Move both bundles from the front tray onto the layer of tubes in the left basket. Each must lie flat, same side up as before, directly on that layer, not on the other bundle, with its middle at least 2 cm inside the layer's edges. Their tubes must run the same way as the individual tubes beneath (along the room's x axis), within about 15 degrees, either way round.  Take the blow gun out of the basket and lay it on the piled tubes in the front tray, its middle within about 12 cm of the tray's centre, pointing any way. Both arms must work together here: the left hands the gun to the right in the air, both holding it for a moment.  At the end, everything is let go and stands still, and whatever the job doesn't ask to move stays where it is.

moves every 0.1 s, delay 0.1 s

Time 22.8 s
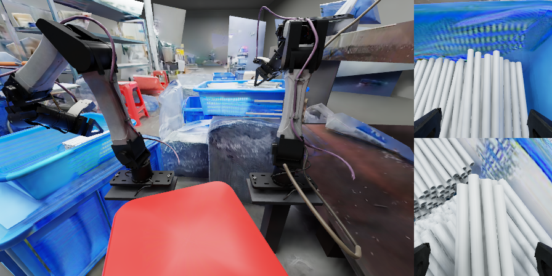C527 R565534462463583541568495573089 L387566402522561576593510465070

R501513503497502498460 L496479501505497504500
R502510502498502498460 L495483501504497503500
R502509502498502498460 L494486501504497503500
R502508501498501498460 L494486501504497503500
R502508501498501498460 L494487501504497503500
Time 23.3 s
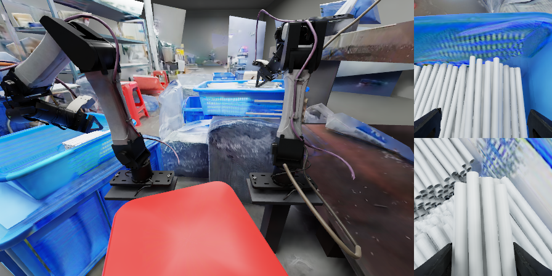C527 R565535462463584540569496572045 L387564402522560577593510466070

R502508501498501498460 L494487500504497503500
R502508501498501498460 L494487500504498503500
R502499501499501498490 L494487500504498504500
R502491500501501498490 L493487501504498504500
R502490500 L493488501504498504500
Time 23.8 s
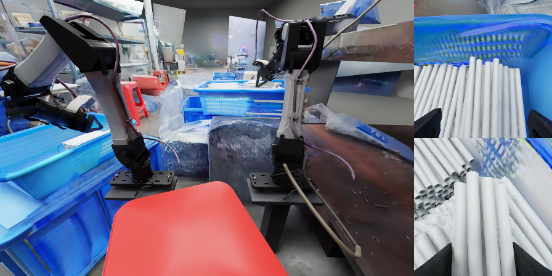C527 R565535462463584540569495572045 L387564402522560577593510466070

R501486496502504499490 L493488501504498504500
R501485493502506500490 L493488501504498504500
R500484491502508501490 L493488501504498504500
R500481489503508501490 L493488501503498504500
R500481491504506500490 L495490501503498503500
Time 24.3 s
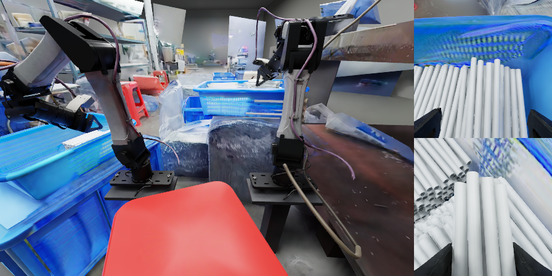C527 R565533461464584541573497569045 L386563402521559578594511467070

R501480492505506499490 L497492500502498503500
R501483493505506499490 L498495500
R501484492504506500490 L498496500
R501485494505505500490 L498497500
R501485495505505499490 L498497500
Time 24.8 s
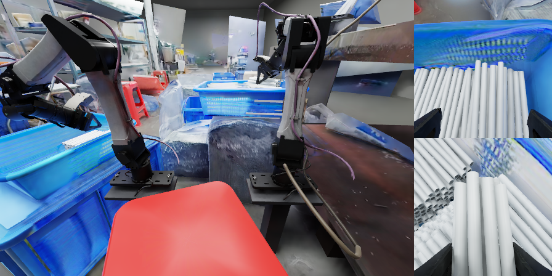C527 R565530459466583544576497565045 L386561402520558579594513467070

R501486495505505499490 L498497500
R501486496504504499490 L498497500
R501487497504503499490 L498497500
R501488498504502498490 L498497500
R501488498504501498490 L498498500
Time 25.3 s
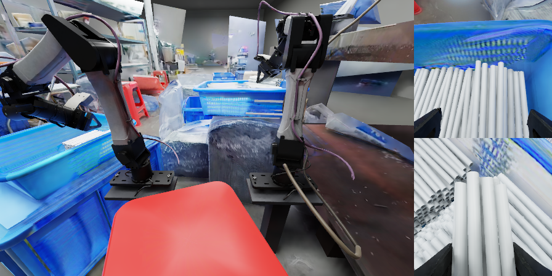C527 R565530458466583545578498562045 L386561402519558579594513468070

R501488498505501498490
R500488498505501498490
R500488498505501498490
R500488498504501498490
R501488497504501498490
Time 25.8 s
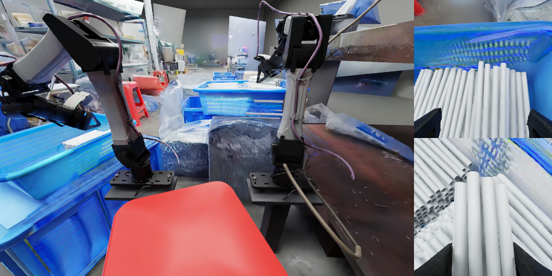C527 R565530458466583545578498562045 L385560402518558580594515468070

R501488497504501498490
R500488497504501498490
R500488497504501498490
R501488497504501498490
R500488497504501498490
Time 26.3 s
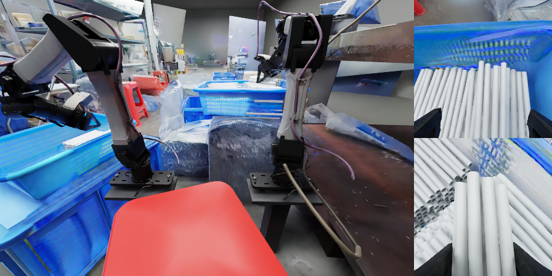C527 R565530458467583545578498562045 L385561402518558580594515468070

R500488497504501498490
R500488497504501498490
R501488496504505499490
R502487496504510499490
R502488495503516499490
R503489496503520499490
R505492497502524500490
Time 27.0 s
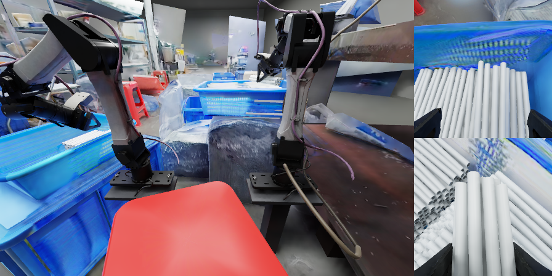C527 R564528456472583549584497554045 L386561402518558580594514468070

R508492498502527500490
R509492499503529500490 L508494506500501500500
R510491499503530499490 L517488511501502500500
R510491499503529499490 L526480518501504500500
R511490500504527499490 L531476523502505500500
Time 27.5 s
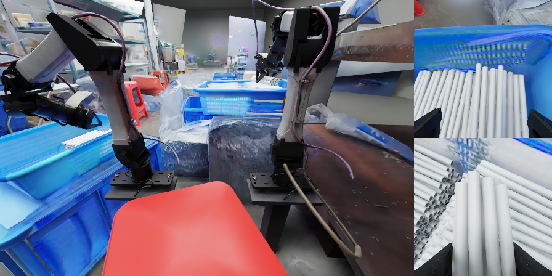C527 R564528454486584552596498529045 L388559403518558580594515468070

R511492500504524499490 L529479521502504499500
R511492499503523499490 L530481520502504497500
R510492499504522499490 L529481521501504497500
R509492499504521499490 L530480523501504497500
R509491498504521499490 L531478523501504497500
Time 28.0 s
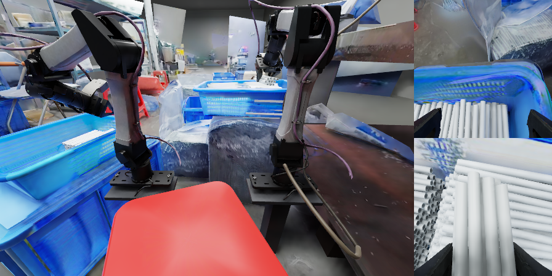C527 R565528453501585553600498502045 L402549412524556579590517461070

R509491498504522499490 L530478523501504497500
R509492497503522499490 L528479522501503497500
R509492496503522499490 L528478522502503498505
R510492496503522499490 L528477523502503498505
R510492496503522499490 L528477522502503498500
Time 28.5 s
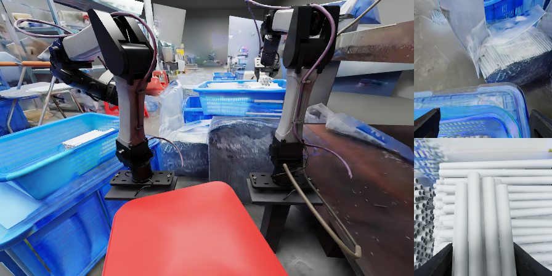C527 R566528452511585552598499482045 L414541419530554579588516455073

R510492497502522498490 L528479522501503498500
R510492497502522498490 L527478522501502499500
R510495498502522498490 L526478522501502500500
R512504496500521498490 L525478522501501501500
R512510493499520498490 L524478522500500502500
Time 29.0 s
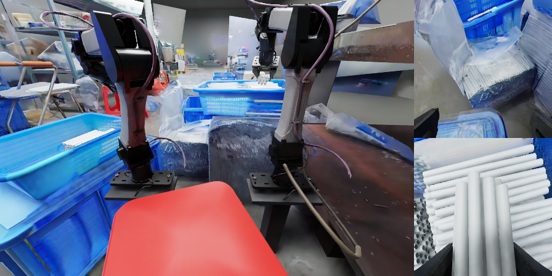C527 R566528450522585548591499458045 L432533427542550576584511447074

R512513492499518498490 L523477523501499503500
R511516493499515498490 L524476522502499503500
R510516493499513498490 L525476522502498503500
R509511495500512498490 L525476522502498503500
R508504498502509497490 L526475522503497503505
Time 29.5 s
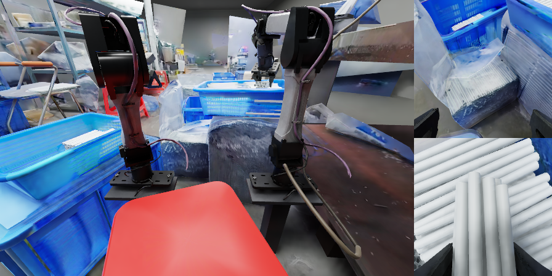C527 R568534447528587541584498445045 L446528431548551571580507441074

R507501500502507497490 L526476522503497503505
R507501500502506497490 L526476522504496503500
R507500500502505497531 L527476522504495503500
R507500500501504497531 L528476522504495502500
R506500500501503496526 L528477522504495502500
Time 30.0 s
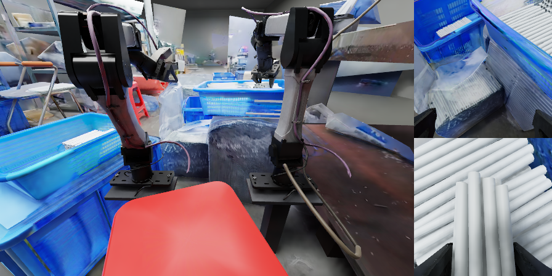C527 R568535447530587540580499441074 L465523434554553565576503435078

R506499500501503496500 L529478523504494502500
R506499500501502496500 L531481523504494502500
R506499500501502496500 L531482522504494501500
R506490499503500496500 L531482522504493501500
R505482498505498495500 L533481521505493501500
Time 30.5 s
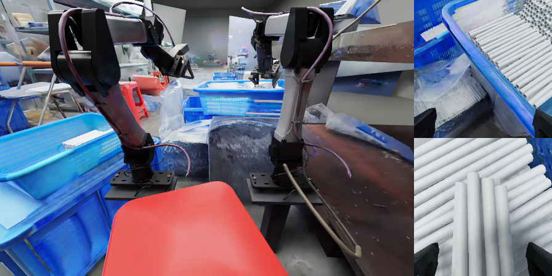C527 R568535447530587540580499440074 L481522435556556561574499432078

R505474497507497494500 L534481521505493500500
R504460495511494493500 L535481520505493500505
R504449494514492492500 L536482519505492500505
R504443494516491492500 L537482518505492500500
R505441492516491492500 L536484517505492500500
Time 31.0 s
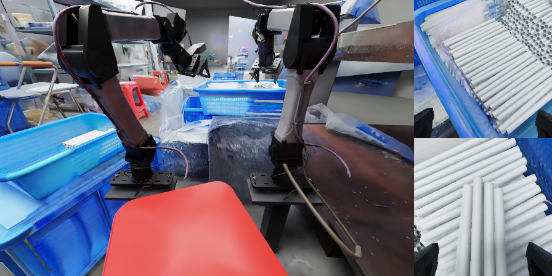C527 R568525445529582550585502447074 L498521435557560557572497431083

R504444491516491491500 L535484517505492500500
R504445490515491491500 L536486516505492499500
R504458493512493493500 L526485516506492499500
R504457492512493493506 L527486515506492499500
R503456489513492493506 L531486514506492499500
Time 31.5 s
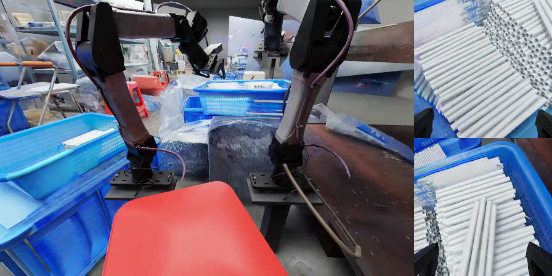C527 R568508441528571564590504457077 L511522434555563555573495432083

R502450487515491493500 L540487512506494499500
R502456489513493494500 L530488512506494499500
R502454488514493495500 L529489513505493499500
R502455487514492494500 L532488512505492499500
R502452485514491494500 L540489510505492499500
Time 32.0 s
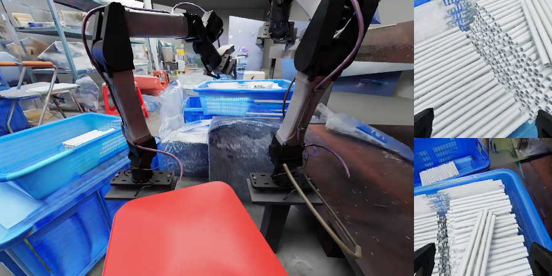C527 R567496437524562575594504467080 L523522433555564554573495432083

R503458487513493495500 L532492509504493500500
R503456486513493495507 L529495510504492501505
R502457485513492494507 L531494510504491501505
R501453483514491494500 L538493508504492501500
R501462485511493495500 L531494507504493501500
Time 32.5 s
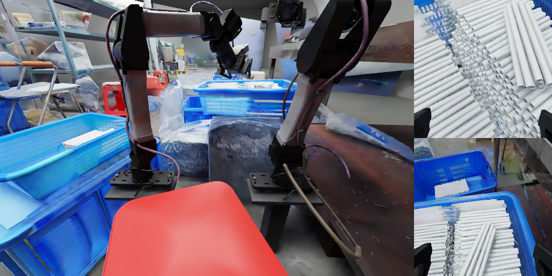C527 R567481432518549585597503477087 L537523432553566554574494434087

R501467486510494495500 L528497508503492501500
R501475489507495496500 L525497508504491501500
R501479491506496496500 L528496508504492501500
R501483494505497497500 L522497507504493501500
R501488497504498497500 L518497508504493501500
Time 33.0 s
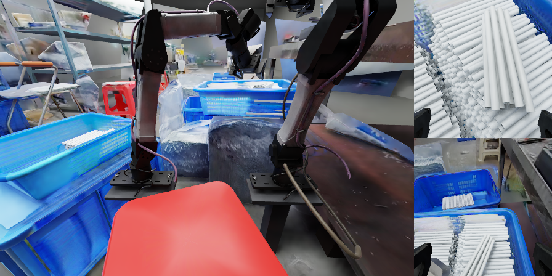C527 R567469426513538591599502485087 L550523430550568553576494435087

R502491498503499498500 L514497509505493501500
R503491498503499498500 L516496508505493501500
R503489498503500498500 L516497508505494501500
R503490499503500498500 L513497509505494501500
R503493500 L511498509505495501500
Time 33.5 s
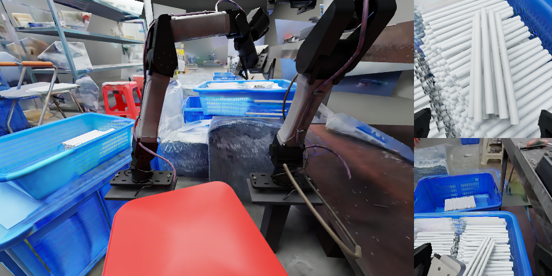C527 R567467425512537592599501487087 L554524430548569553578494438087

R503496501 L511497508506495501500
R503496501 L513497508506495501500
R503496501 L513497508506495501500
R503496502 L511497508506495501500
R503496502 L508498509506495501500
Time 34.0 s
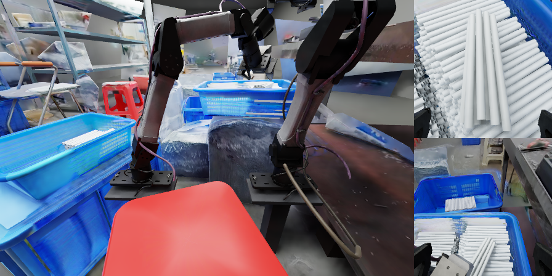C527 R567467425511537592599500488087 L556524429547570554579494438087

R503496502 L506497509506495500500
R503496502 L506497509506496500500
R503496502 L506496509506496500500
R503496502 L507496509506496500500
R503496502 L507496509506496500500
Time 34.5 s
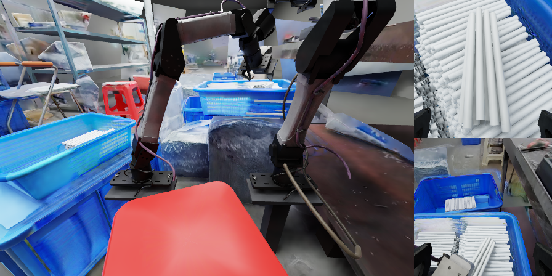C527 R567467425511537592599500488087 L556524429546571554579495439087

R503496502 L507496509506496499500
R503496502 L507497509506496500500
R502496502 L507497509506496500500
R502496502 L507497509506496500500
R501497501 L507497509507496500500
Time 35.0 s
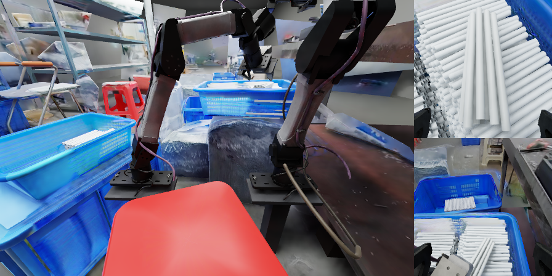C527 R567467425512537592599500488087 L556524429546571553579494439087

R501497501 L507497509507496499500
R501497502 L507497509507496499500
R501497501 L507497509506496499500
R501497501 L507496509507496499500
R501497501 L508495509507496499500
R501497501 L508496509507497499500
R501497501 L508496509507497499500
R501497501 L508495509507497499500
R501497501 L511503513506497500500
R501497501 L515511517505497501500
R501498501 L521523523504497503500
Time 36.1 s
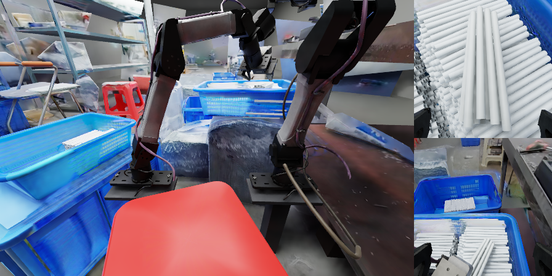C527 R567467425512536593599500487087 L556525429545571553579495439087

L525532527503497504500
L521522524504498503500
L515516521505498501500
L512508520505498500500
L511505518506498500500
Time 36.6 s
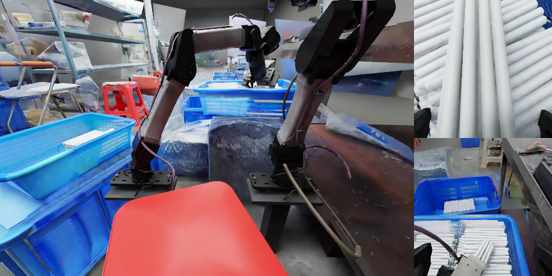C527 R567466426512535593599500487087 L561536433541576551580497440087

L511508518505498500500
L509507515505499501460
L509507514505499501460
L509507513505499501460
L509507511505499501460
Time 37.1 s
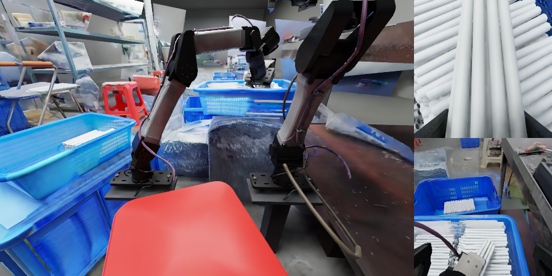C527 R567466426512535593599500487087 L562536435541575551580497440050

L509507511505499501460
L509507511505498501460
L509507511505498501460
L503499508505498500490
L497492504506498499490
L488480499507498497490
